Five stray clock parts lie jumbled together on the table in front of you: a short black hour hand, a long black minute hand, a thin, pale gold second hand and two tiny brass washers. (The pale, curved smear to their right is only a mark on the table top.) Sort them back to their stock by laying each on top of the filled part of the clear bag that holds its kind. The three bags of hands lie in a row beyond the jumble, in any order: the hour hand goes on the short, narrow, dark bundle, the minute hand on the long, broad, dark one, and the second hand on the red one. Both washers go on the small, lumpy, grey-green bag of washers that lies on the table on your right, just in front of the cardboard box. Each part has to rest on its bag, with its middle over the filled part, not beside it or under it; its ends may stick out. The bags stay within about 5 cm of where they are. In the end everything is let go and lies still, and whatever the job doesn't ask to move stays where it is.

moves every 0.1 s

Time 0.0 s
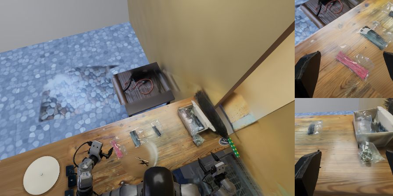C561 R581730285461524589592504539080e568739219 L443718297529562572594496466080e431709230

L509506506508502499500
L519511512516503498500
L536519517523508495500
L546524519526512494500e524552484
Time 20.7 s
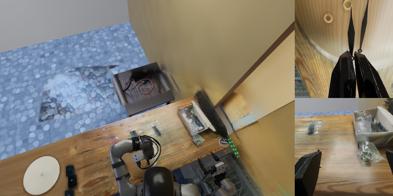C561 R581730285461524589592505539080e568739219 L501751287501600495465505594005e465690286

L506500526496470499500
L506499525496470497500
L505500524497470497500
L505500524497470497500
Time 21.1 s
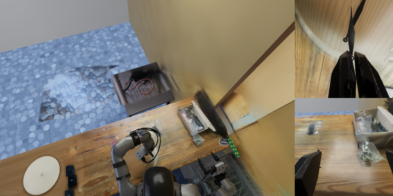C561 R581730285461524589592505539080e568739219 L504751295506599491435511575005e467689286

L506499523497470497500
L506499523498470497500
L505498523498470497500
L505499523499470496500
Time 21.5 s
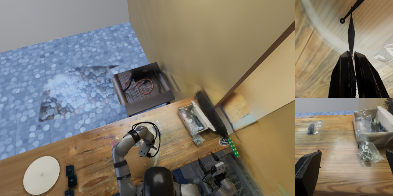C561 R581730285461524589592505539080e568739219 L506752302512599491414515548005e468688286

L505498524499469496500
L505498524499469496500
L504498525500469496500
L506498525500469495500
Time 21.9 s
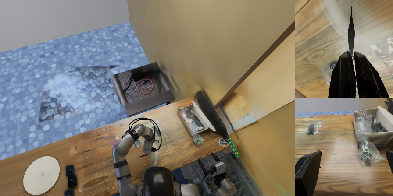C561 R581730285461524589592505539080e568739219 L508751309519598496403520515005e468689286

L506499525500469495500
L504499526500469496500
L504498527501469496500
L505498529502469496500e500509502
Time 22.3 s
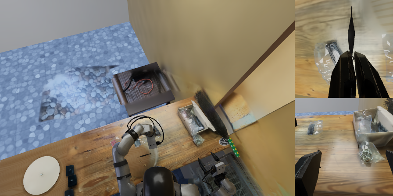C561 R581730285461524589592505539080e568739219 L510752317524597504405524480005e469690287

L506498531502469496500e503511503
L509500535503471495500
L509502538503473496500
L506509529502482497500
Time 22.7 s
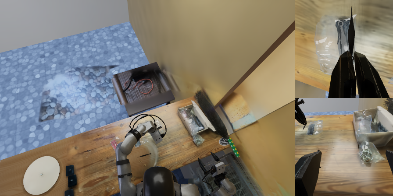C561 R581730285461524589592505539080e568739219 L513755327524596513417528452005e472695288

L503512520502491498500
L499510511502497499500
L498507507
L498502505
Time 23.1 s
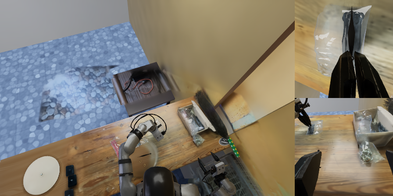C561 R581730285461524589592505539080e568739219 L514758330526596514420530447005e475699289

L498500504
L497499503
L497499502
L497499502
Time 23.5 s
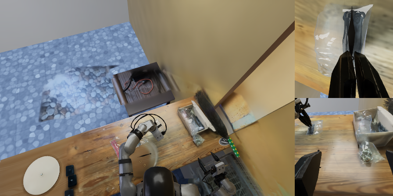C561 R581730285461524589592505539080e568739219 L514759330526595515420530448005e475700289

L497499502
L498499502
L499499501
hold
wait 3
